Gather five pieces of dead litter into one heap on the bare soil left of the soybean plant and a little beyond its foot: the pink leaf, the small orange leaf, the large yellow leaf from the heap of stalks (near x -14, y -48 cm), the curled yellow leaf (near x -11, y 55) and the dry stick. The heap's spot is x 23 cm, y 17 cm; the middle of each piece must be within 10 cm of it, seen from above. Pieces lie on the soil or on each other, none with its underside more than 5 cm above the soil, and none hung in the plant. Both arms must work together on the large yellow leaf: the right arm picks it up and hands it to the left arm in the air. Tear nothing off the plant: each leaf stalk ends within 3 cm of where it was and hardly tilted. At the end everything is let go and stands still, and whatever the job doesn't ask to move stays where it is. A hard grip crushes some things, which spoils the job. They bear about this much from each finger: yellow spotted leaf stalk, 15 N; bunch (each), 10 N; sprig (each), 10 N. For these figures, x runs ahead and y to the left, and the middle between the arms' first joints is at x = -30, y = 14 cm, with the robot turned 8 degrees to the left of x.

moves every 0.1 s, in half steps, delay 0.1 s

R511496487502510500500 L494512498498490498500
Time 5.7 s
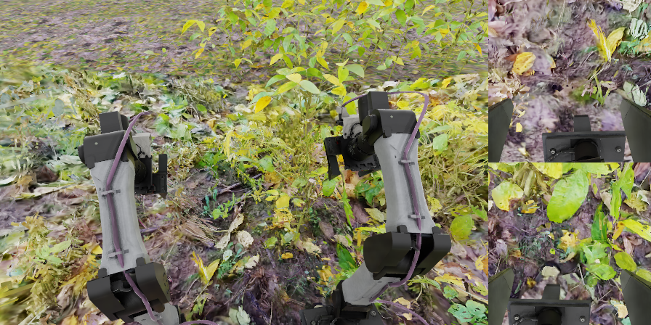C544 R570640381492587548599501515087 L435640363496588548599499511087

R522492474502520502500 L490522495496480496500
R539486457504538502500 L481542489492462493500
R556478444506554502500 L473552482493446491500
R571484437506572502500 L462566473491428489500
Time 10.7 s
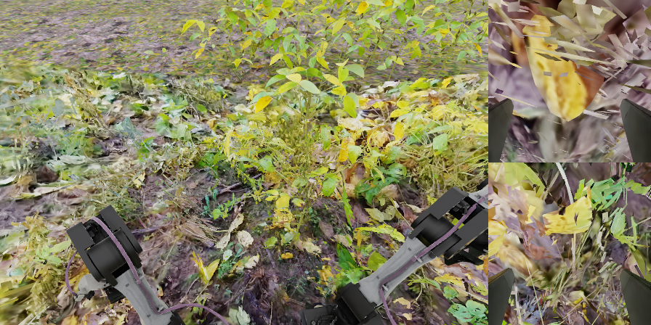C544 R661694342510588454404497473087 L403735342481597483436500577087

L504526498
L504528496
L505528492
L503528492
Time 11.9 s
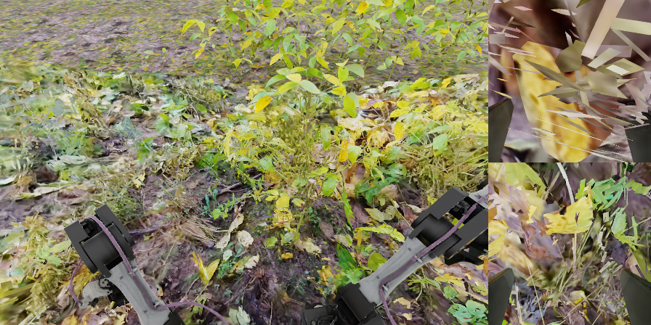C544 R661694342511588454404497473087 L402745341481597483434501575087

L504510496
L504512496500504498494
L506510496498504498494
L508510495498502498488
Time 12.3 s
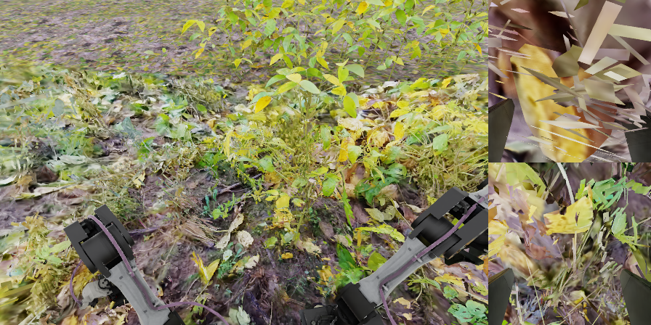C544 R661694342511588454404497473087 L401745341481597483434500576083

L506508494498502498488
L506508494498502498488
L506508496498502498488
L506508496498500498488
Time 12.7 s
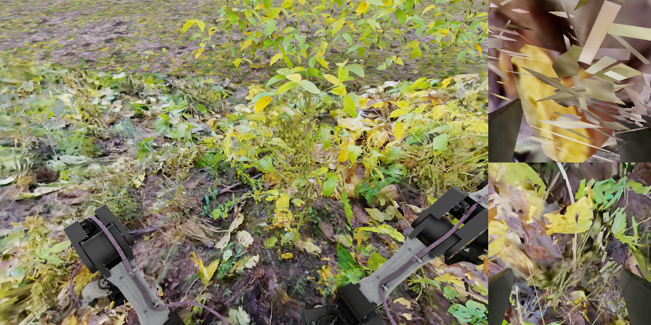C544 R661694342511588454404497473087 L402745341481597483435500576066

L506506496498500498488
L506506496498500498488
L506506496498500498494
L506506496498500498494
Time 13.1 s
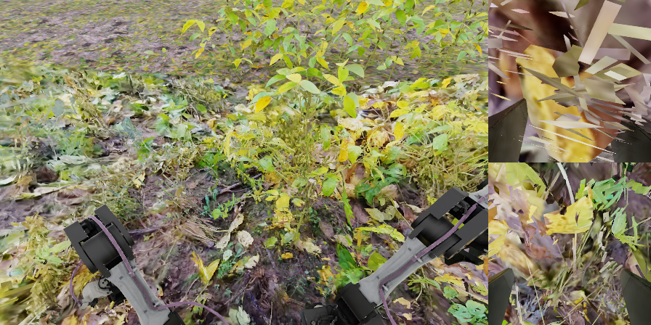C544 R661694342511588454404497473087 L402745341481597483435500576062

L506506496498500498494
L506506496498500498504
L506506496
L506504496
L500500500500500500500
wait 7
R501512492510500503500 L502482502
R503524484522502506500 L502462504
R496542468535502513500 L505426514502502500500
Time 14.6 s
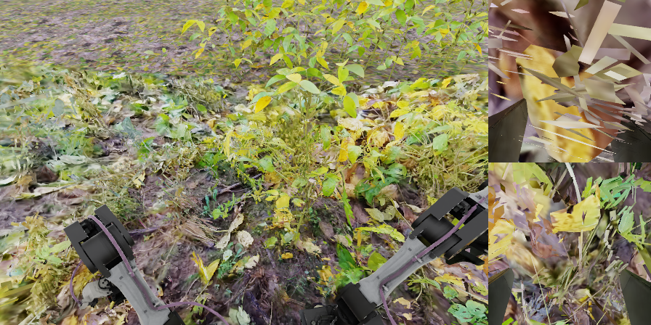C544 R664696342512590458403501474087 L403744340482597482435502576062

R485548461545500517500 L500392530506506504500
R480542470547498518500 L499372570517522509500
R477534484545494515500 L509370599525538510500
R478530502539492511500 L536392615528562506500
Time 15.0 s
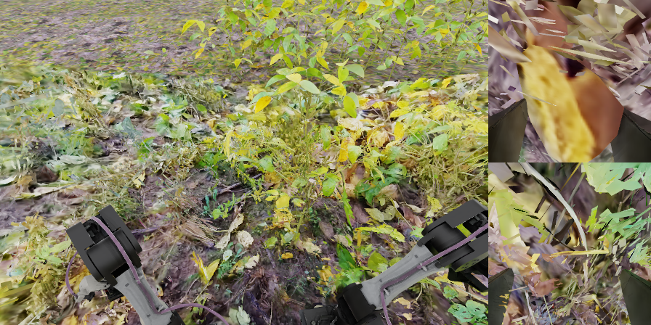C544 R665707334503597478402498479087 L405729344481597483440502580062

R477530508533492509500 L553412624530578502500
R477532512525492508500 L569430623528590498500
R477538510521494508500 L575438622528596498500
R477544508518496507500 L579444620532598500500
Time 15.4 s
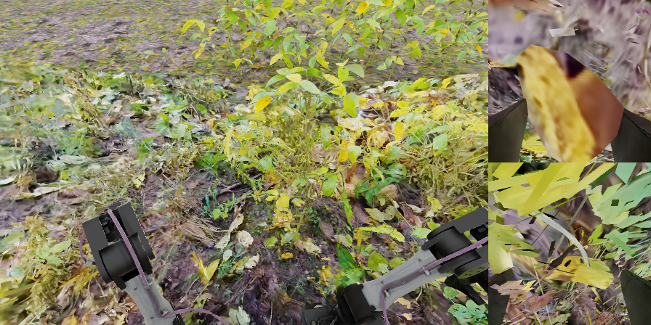C544 R665713334502600492403501477087 L415721361479598502476493597062

R475550506515496509500 L581444624536600503500
R474540504511496511500 L585450623536602503500
R472526504507496511500 L585454625536602503500
R476514504503498508494 L589464623534602505500
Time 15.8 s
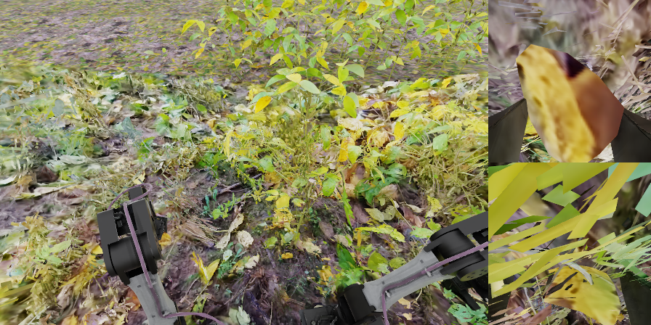C544 R665717335501600498403501476087 L427717380485595528523476594062

R480510502504498506494 L592478615532602504500
R480510502502498506488 L596482611534602507500
R480510502502498506488 L598478612536602507500
R484508501502500506488 L600478610537602509500
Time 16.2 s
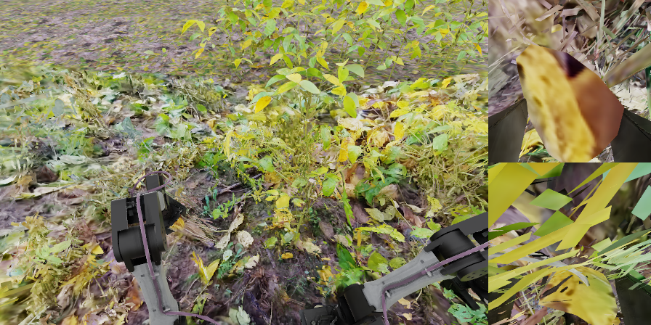C544 R663718335500600499403499476072 L439717397499589546564465569062

R490504501502500504488 L600480608539604511500
R494502502500500502488 L601492598539604517500
R494502500500500502488 L602500590539602521500
R496502500500500502488 L604506582540602525500
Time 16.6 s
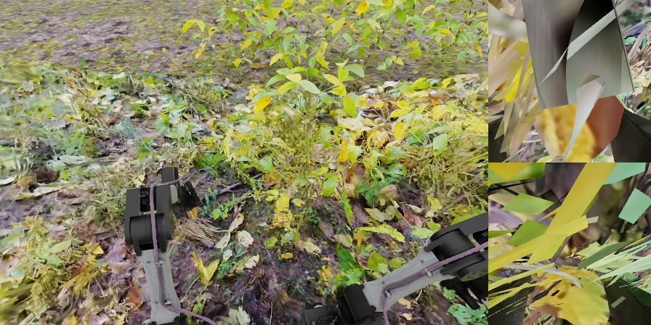C544 R662719335498600499403498475055 L453720413518581556589462525062

R500500500500500500488 L606510578542600527500
R498478500500500500488 L610514578544600527500
R494456500500500500494 L616518581546598528500
R494426500500500498494 L628524588548594528500
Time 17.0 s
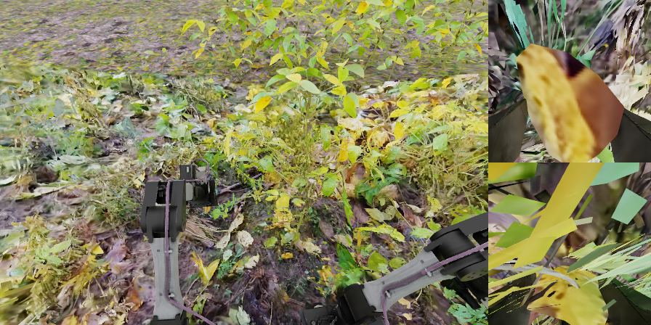C544 R660719335495600499403495475050 L468727425534574558594475477062

R506398502501500490494 L637526593548590528500
R520388505501500482504 L633522592541574521500
R527392508502500478500 L624518587533558515500
R524422506501500482500 L597508571523538508500
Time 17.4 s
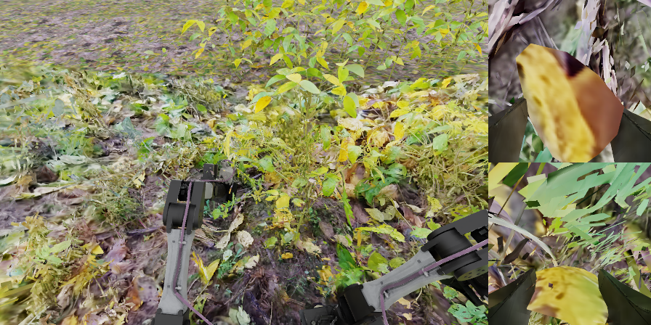C544 R657708334493600499403493476050 L488736439547569555581493441062

R522448506501500486500 L576504558516526503500
R518462505501500488500 L557500542512516501500
R518464505501500488500 L547498536510512499500
R518464505501500488500 L542502523506510498500
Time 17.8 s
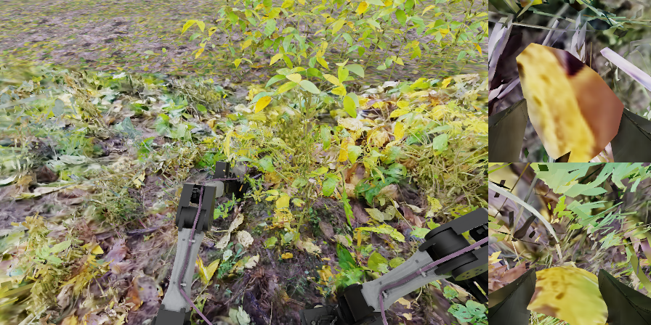C544 R658706334493600499403493475050 L495740447549567556576498435062

R518464505501500488500 L539508517504510500500
R516468503501500488500 L533504509502508500500
R512476501501500492500 L528498504502508500500
R506490500 L526494500502508498526
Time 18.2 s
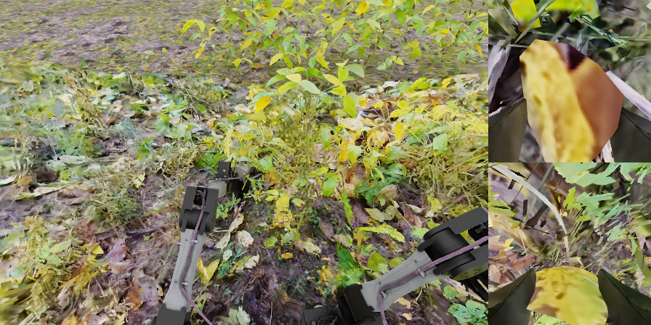C544 R660701335499600500403498475050 L497741449549567556576498435062

L524494500502508498526
L522496500502508498517
L514500499502506500500
L514500499502506500500
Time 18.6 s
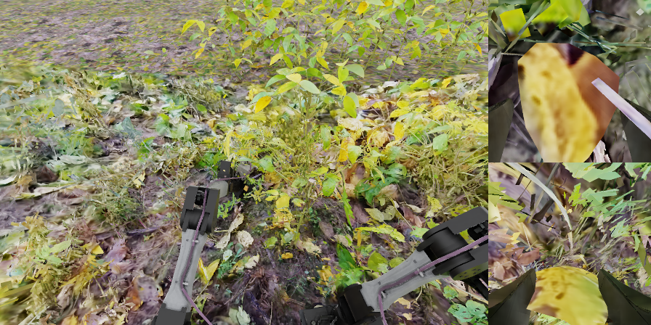C544 R660701335499600500403499475050 L499741449551566555575498434086

L512500501
L508500501
L508500499
L508500499
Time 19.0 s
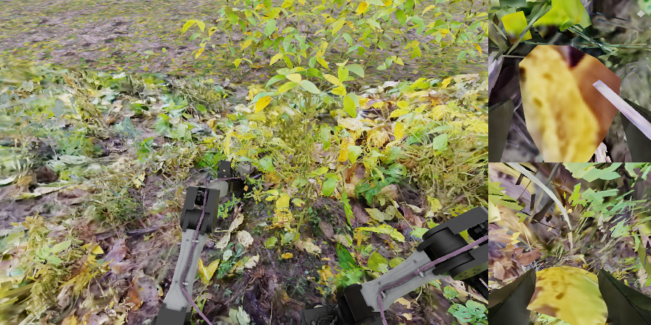C544 R660701335499600500403499475050 L499741449551566556575499433086

L508500499
L508500497
L506500496
L506500496
L506500496
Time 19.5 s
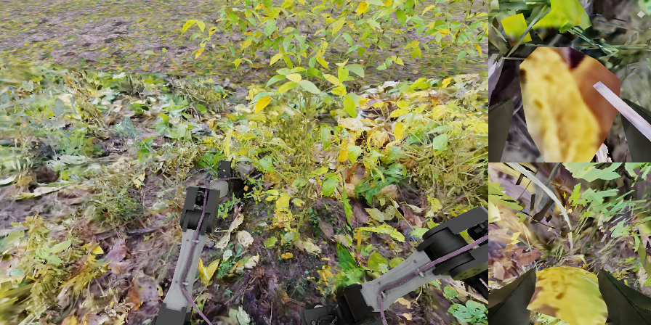C544 R660701335499600500403499475050 L500741449551566556574500433086

L506500496
L504500496
L504500496
L504500496
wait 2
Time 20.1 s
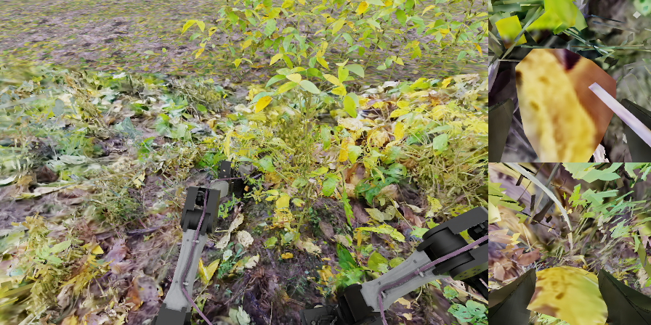C544 R660701335499600499403499476050 L501741449552565555573499432086

hold
L496500500
hold
R490484501500496500500 L487488491
R480468502502490500500 L475478482
R457442509504472494500 L455464461
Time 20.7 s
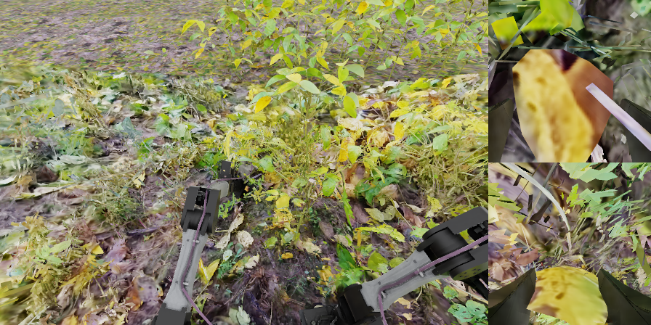C544 R659701334496600499403496475050 L501741447552566554573498431086

R441416518509454489500 L438448449502500498500
R412408523511432483500 L408434439511502489500
R396416526513416483500 L389418435524504480500
R384436523513406485500 L391406428536514469500
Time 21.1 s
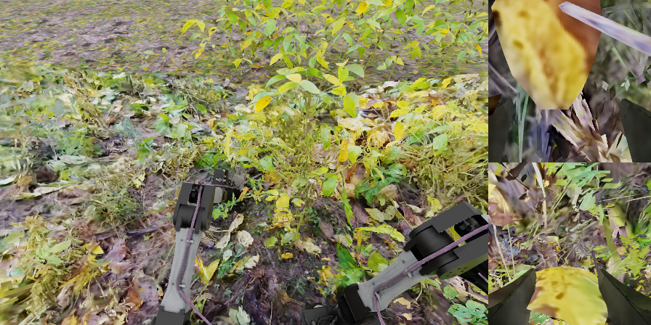C544 R648688336504600501413505452050 L490742432556565552572493431086

R382448521513400485500 L408404417547524459500
R382462517513398483500 L438394397555538458500
R385470515513396481500 L457388376557546462500
R389478516514396479500 L478368372560548474500
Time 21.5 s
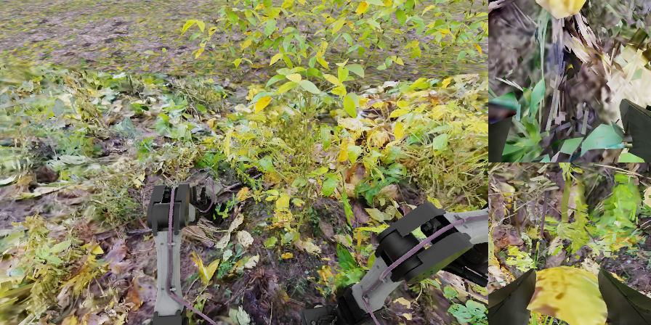C544 R630680337511599509445513418050 L475732416572537559564497423086

R393482516514396477500 L489350377563548483500
R396484520516396475500 L501342380569544493500
R400486523516398475500 L505344382570542499500
R400488523518398475500 L517352381570540503500
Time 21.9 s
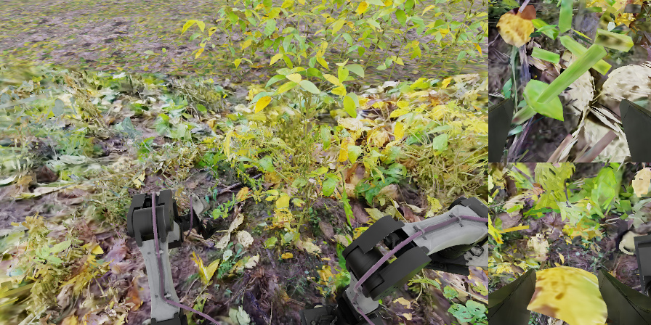C544 R613677338516597520493522403050 L474712395585514550548517414086

R398490518520400475500 L527356386572536507500
R396492518522400478500 L548368391567534511500
R396492518522400478500 L562382398561532513500
R398494520524400478500 L572404425553524510500
